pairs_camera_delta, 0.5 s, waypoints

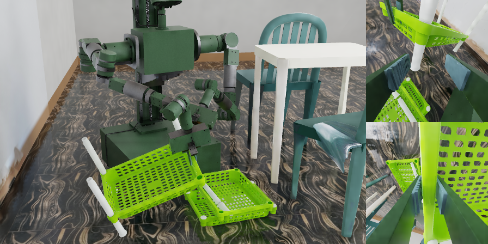R 40 151 1657, 15 79 59, -95 27 -12, 19. L 21 68 1809, -41 82 -39, -90 -30 31, 60. Camera 1111, 0 -94 -34

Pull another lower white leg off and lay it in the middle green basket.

R: rotation rx=+0.0 ry=+0.1 rz=+0.0 grip=-19 | L: position x=-39 y=-81 z=-75 rotation rx=-15.9 ry=+9.0 rz=+0.5 grip=+1
